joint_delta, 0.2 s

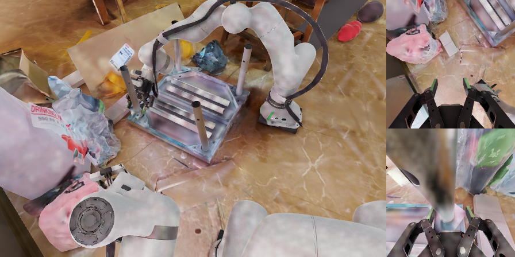R joints -12 53 33 -93 53 137 -118, 660 -45 88, 0 86 -51, 100 -3 -5, 81. L joints 7 -49 6 -156 -10 117 60, 338 419 338, 21 -20 -96, -67 -74 0, 68. Camera 100 490 1024, 22 -50 -84, -92 -40 0

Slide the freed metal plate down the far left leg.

R511517497503497524476459 L500500500500500500500501
